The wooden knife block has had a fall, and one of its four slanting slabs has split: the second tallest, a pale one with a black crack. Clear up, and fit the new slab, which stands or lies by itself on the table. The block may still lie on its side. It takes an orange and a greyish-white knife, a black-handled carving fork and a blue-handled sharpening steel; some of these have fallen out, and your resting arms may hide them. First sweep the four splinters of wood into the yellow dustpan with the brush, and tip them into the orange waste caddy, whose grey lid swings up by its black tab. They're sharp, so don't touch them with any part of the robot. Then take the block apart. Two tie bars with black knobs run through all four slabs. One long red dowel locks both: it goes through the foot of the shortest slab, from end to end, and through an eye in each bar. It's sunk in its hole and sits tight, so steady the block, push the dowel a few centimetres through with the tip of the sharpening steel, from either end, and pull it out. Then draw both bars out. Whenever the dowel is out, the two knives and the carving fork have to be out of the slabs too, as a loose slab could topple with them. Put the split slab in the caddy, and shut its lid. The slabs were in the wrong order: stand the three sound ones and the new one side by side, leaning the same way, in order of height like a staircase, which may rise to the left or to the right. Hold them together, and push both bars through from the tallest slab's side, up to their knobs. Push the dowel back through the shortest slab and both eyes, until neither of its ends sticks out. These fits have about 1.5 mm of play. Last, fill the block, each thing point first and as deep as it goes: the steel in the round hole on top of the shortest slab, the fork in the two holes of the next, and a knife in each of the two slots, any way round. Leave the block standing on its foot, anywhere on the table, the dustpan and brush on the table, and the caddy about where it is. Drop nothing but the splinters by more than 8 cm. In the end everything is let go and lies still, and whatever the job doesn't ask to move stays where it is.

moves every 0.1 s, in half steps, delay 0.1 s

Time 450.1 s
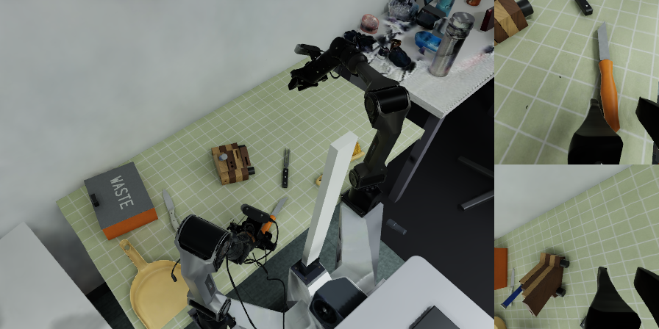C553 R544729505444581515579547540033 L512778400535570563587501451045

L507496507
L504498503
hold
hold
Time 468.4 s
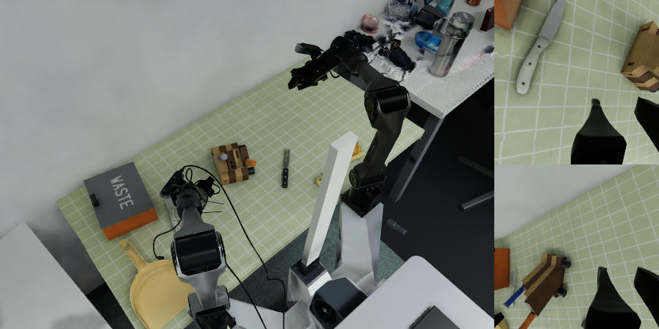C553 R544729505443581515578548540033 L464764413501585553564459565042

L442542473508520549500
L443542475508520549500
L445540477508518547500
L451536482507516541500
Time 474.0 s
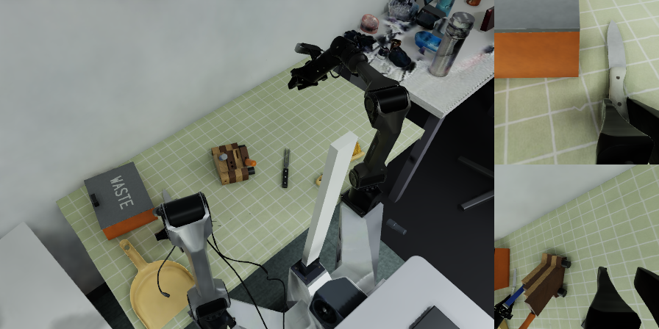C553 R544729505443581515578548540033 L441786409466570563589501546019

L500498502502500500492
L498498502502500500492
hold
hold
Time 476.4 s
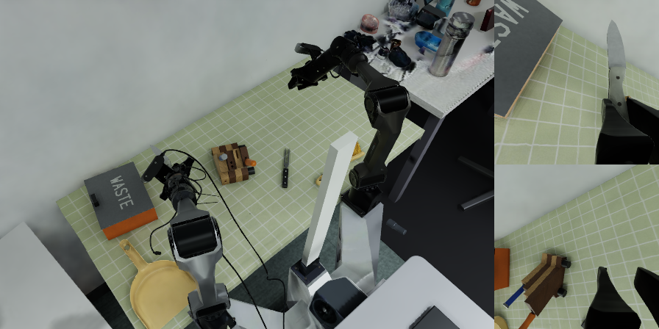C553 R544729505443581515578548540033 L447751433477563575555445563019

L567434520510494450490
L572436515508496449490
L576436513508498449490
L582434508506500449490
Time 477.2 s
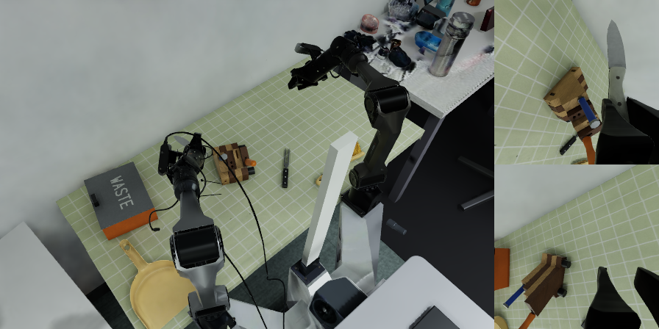C553 R544729505443581515578548540033 L467736438504564577516423562019

L595436486498510450490
L599436482496512448490
L598438476494512448490
L599442470490514451490
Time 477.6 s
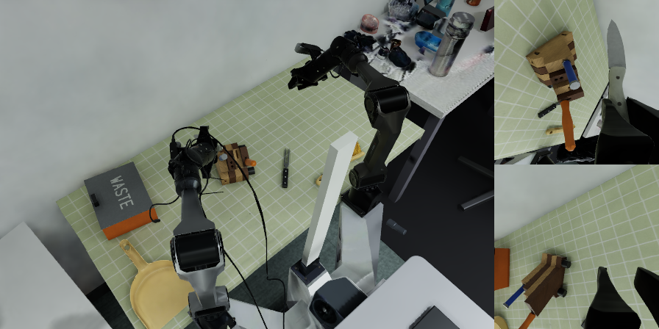C553 R544729505443581515578548540033 L480729437523562575496424564019

L599446466488516451490
L594458460484516454490
L589468457483516456490
L566474466488514467490
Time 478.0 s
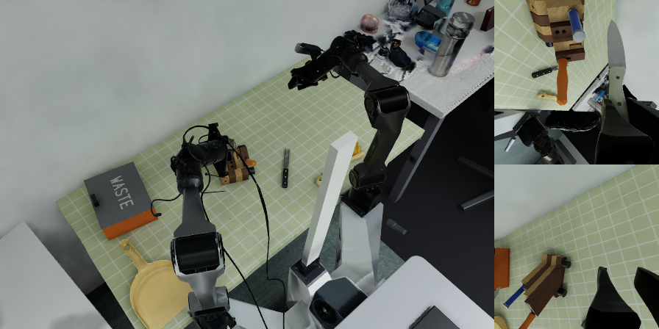C553 R544729505443581515578548540033 L494724432543560567480434572019

L553490469487512475490
L543502473488510481490
L537508473488510485490
L528514484491508489490
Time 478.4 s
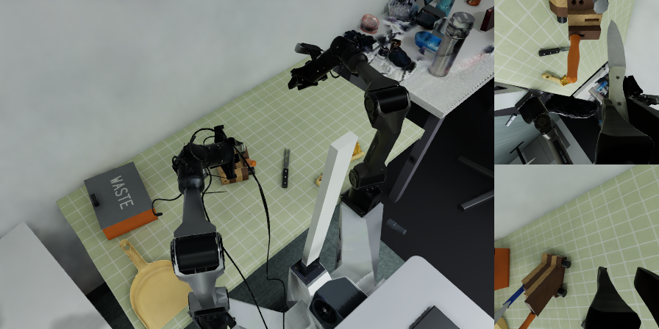C553 R544729505443581515578548540033 L499724429550560563476440576019

L521514493495508493490
L516514500497508494490
L516512500499508494490
L514510502500506496490
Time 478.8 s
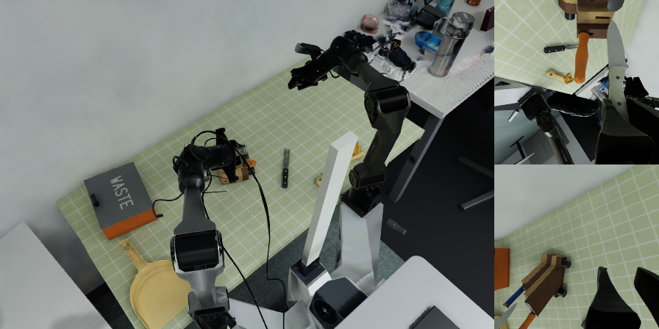C553 R544729505443581515578548540033 L500727429552560560475443579019

L510510503502506496490
L509510505
L509510505
L510506501
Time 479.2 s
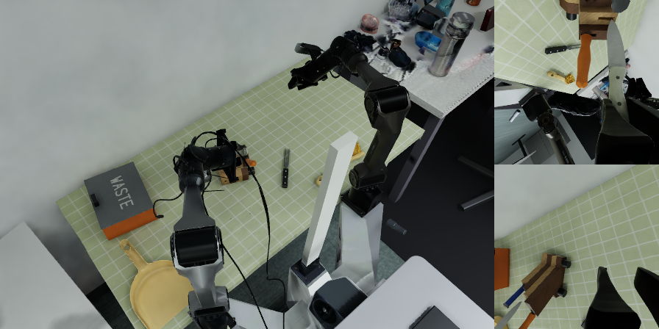C553 R544729505443581515578548540033 L501729430553560559476444579019

L510500499
L510498497
L510496497
L510496497
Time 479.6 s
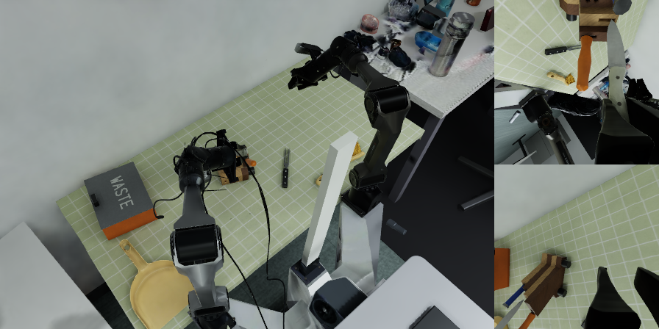C553 R544729505443581515578548540033 L501730430553560559476443579019

L510496497
L510496497
L510496497
L510498497
L507498495
L505500495
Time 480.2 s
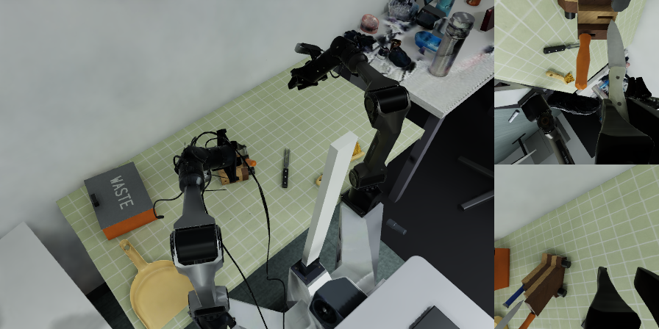C553 R544729505443581515578548540033 L501729431554559560476443578019

L503500496
L504500498
L504500498
L504500498
L504500498
L502500498
hold
L502506498
L503512496
L503510496
L502506498
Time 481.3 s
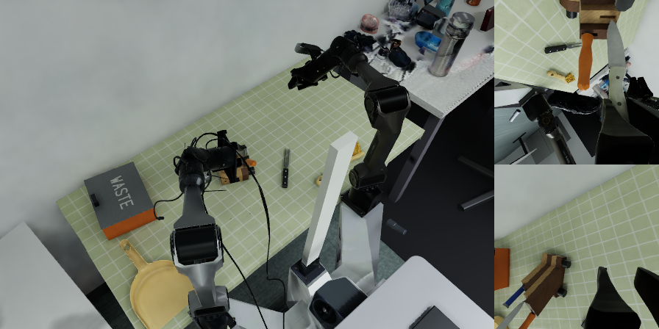C553 R544729505443581515578548540033 L501730430555559559476443579019

hold
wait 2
L500502502
L498504504
L499506506
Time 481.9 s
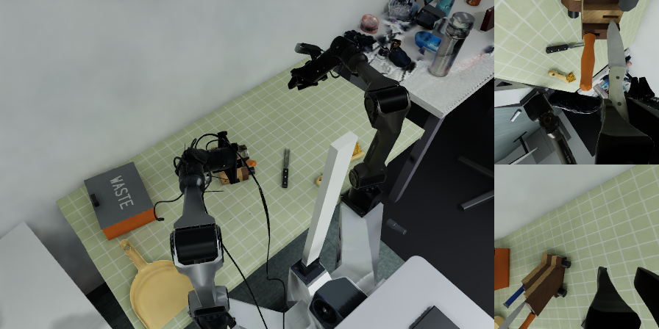C553 R544729505443581515578548540033 L502731430555559559476444579019

L497508508
L497508510
L497506510
L495506511
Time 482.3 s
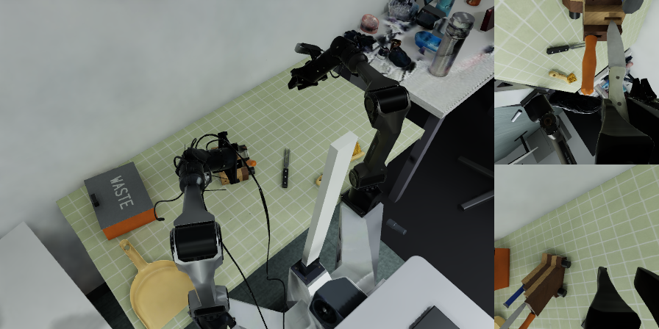C553 R544729505443581515578548540033 L502732431556559558476444579019

L495508513
L495510513
L497510512
L497504508
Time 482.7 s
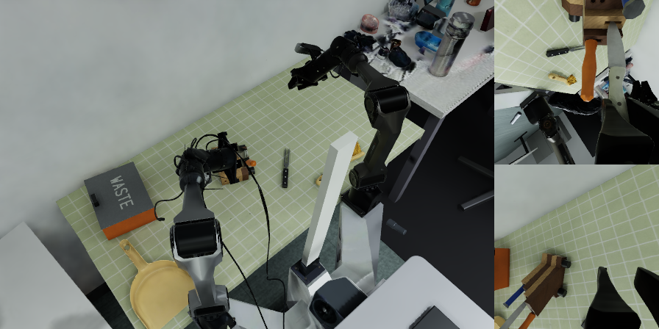C553 R544729505443581515578548540033 L501734432555559558476444579019

L499500506
hold
hold
L498498502
L498498502
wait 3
L497506508
L496512515
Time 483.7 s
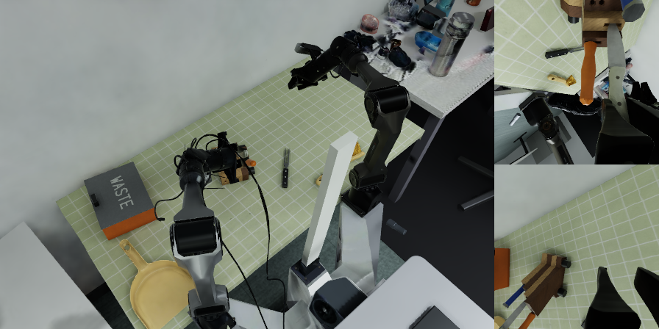C553 R544729505443581515578548540033 L501735433555559559476444579019

L496518519
L496518519
L494518521
L494518521
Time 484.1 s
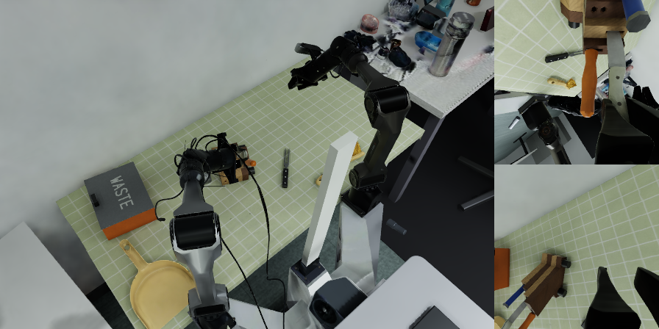C553 R544729505443581515578548540033 L501739435555559558476444579019

L494520521
L494520519
L494520521
L494518521
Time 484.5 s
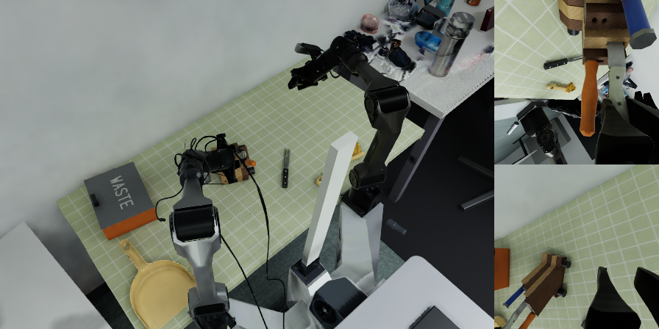C553 R544729505443581515578548540033 L500743438555559559476444579019

L494520521
L494518519
L495512513
L497510510
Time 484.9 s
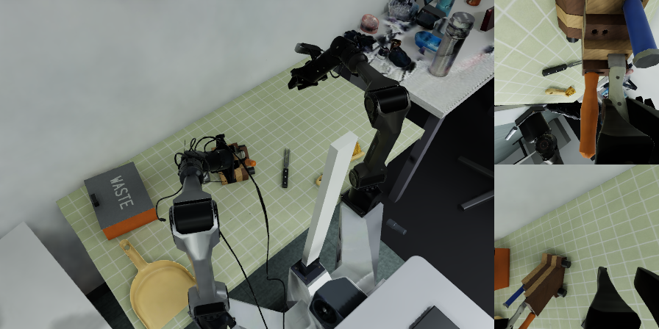C553 R544729505443581515578548540033 L499747441555559559476444579019

L497510510
L497510512
L497512510
L497512510
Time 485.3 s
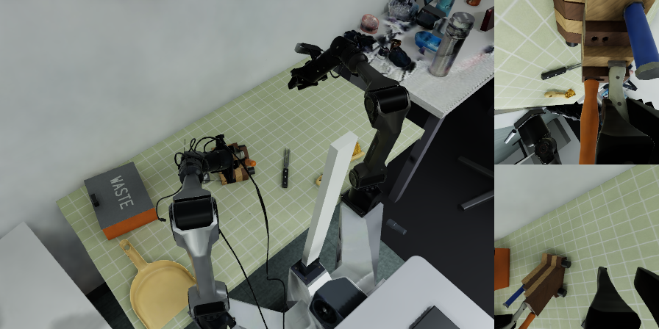C553 R544729505443581515578548540033 L498749443555559559476444579019

L497510508
L499506506
hold
hold
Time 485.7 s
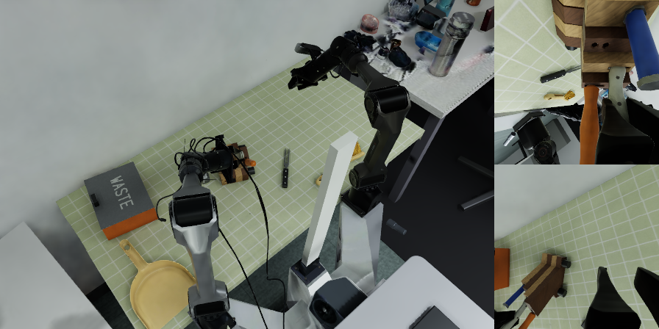C553 R544729505443581515578548540033 L498751444555559559476443579019

hold
L500500502502502500514
L500500500502502500513
L500500500500500500509
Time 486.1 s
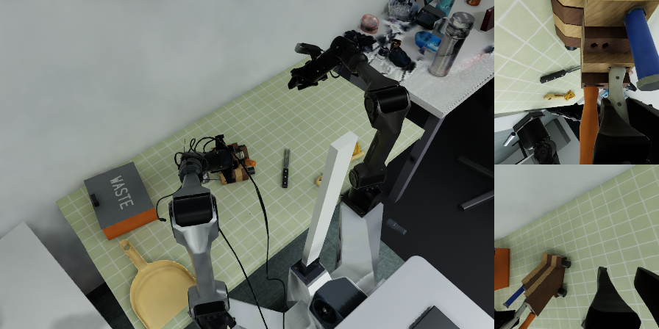C553 R544729505443581515578548540033 L498751444555559560476443579025

hold
hold
hold
hold
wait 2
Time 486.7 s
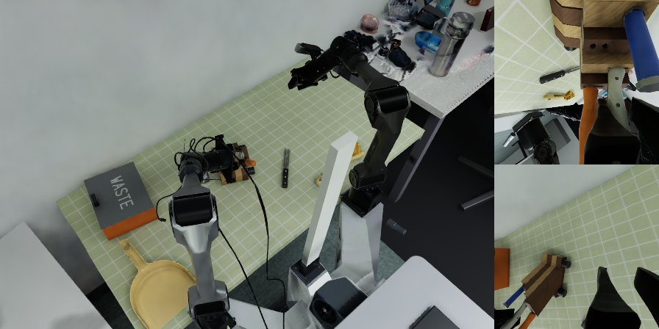C553 R544729505443581515578548540033 L498751445555559560475443578030

hold
L484484482500502502511
L470468465500502502511
L447440462509500505506
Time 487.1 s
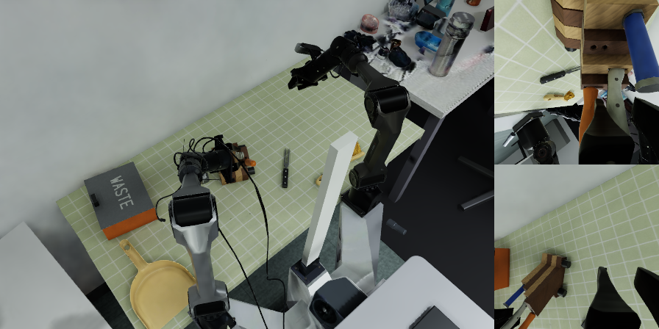C553 R544729505443581515578548540033 L497750444554559560476443578037

L437422463515500510500
L437416479523500519500
L441412493530502529500
L461416509534504534500
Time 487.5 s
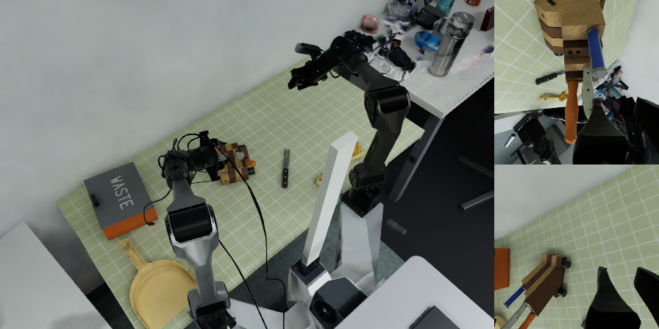C553 R544729505443581515578548540033 L485739440549557566478435573040

L478424515535506538500
L499432522537508538500
L514436529537510540500
L538440534539514540500
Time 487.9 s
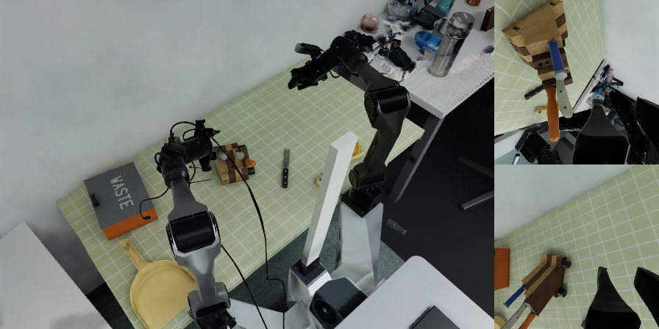C553 R544729505443581515578548540033 L482727444540552575496419559040

L555442538539514538500
L571450534536514534500
L578456531536514530500
L572462526531510524500
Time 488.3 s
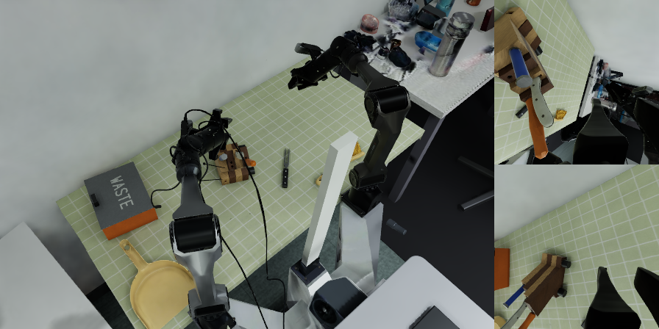C553 R544729505443581515578548540033 L490721450538546580515412544040

L573472521527510523500
L579482519523510521500
L585488518521510522500
L562496515516508516500
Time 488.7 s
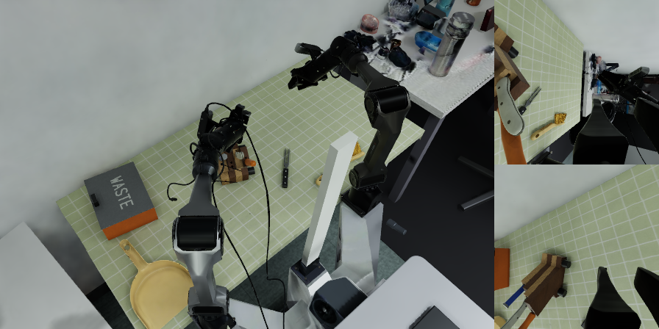C553 R544729505443581515578548540033 L502717454538539584529409530040

L562508511512506517500
L569516508512506519500
L583522504513508523500
L563520502508506517500
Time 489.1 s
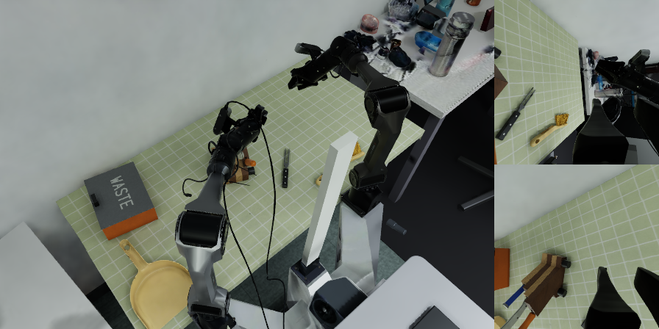C553 R544729505443581515578548540033 L513717455538537585539410521040

L558532499506506519500
L560540497505506524500
L572550493506508530500
L553542491503506524500
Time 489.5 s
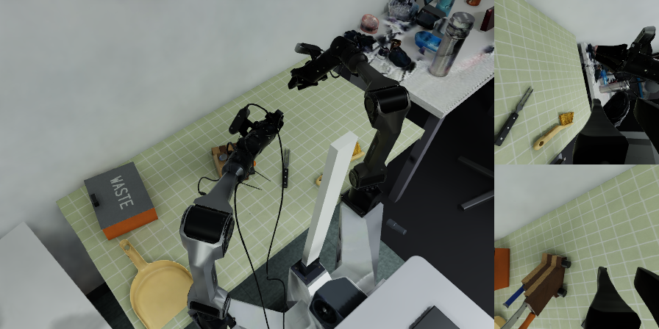C553 R544729505443581515578548540033 L524721455538537585549414515040

L549550490503506528500
L549558488504508532500
L551564486504508536500
L550574482505510540500
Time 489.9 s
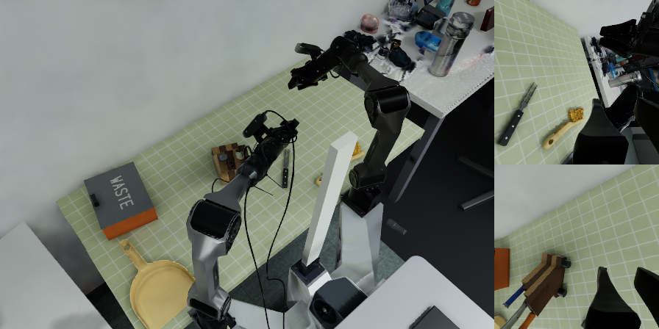C553 R544729505443581515578548540033 L533728454536540584560421511040

L544580481503508542500
L532568484502506536500
L526574485503506538500
L522580483501508542500
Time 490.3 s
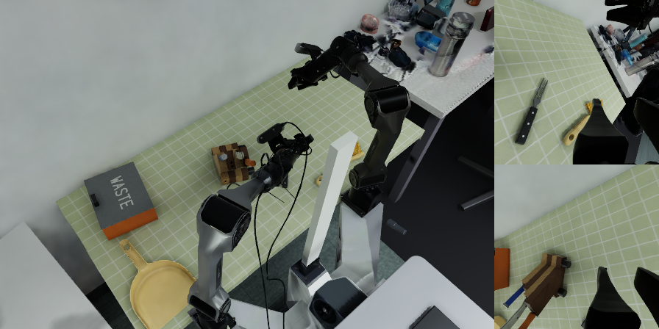C553 R544729505443581515578548540033 L539738452532545583575435506040

L514566486502506534500
L508572485501508538500
L502580486501508540500
L503564488502508534500
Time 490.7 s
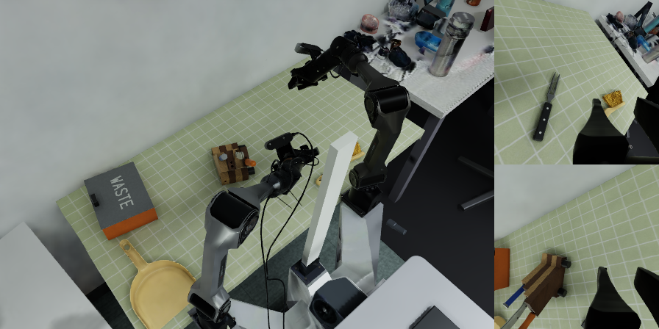C553 R544729505443581515578548540033 L542749450525550583588452502040

L497570488501510538500
L491574489501510542500
L491562491500510536500
L485570490500510536500
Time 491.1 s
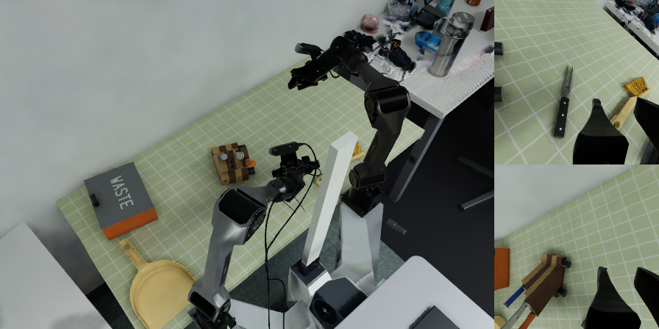C553 R544729505443581515578548540033 L541758449520554581594467499040

L479572492498510536500
L479568492498510536500
L477562493498510531500
L477550493497508525500
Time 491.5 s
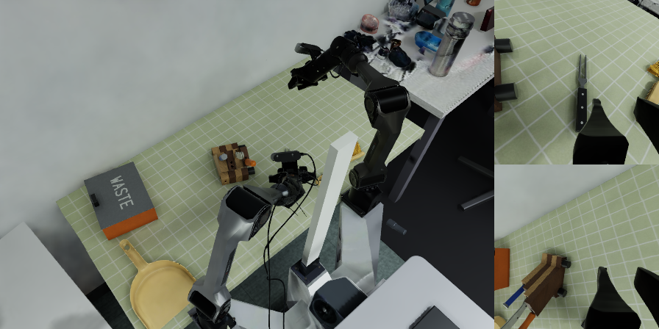C553 R544729505443581515578548540033 L538768448514558580598483495040

L477544495498506520500
L477538497498504518500
L478532499498504516500
L480526498500502514500
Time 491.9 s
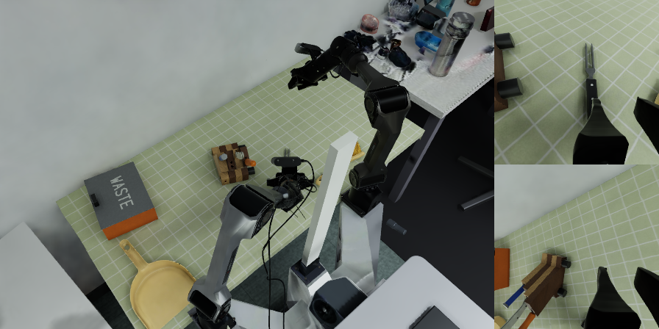C553 R544729505443581515578548540033 L536774447512561578599492491040

L482524498499502512500
L484524498499502512500
L484524498499502512500
L484522498499502512500
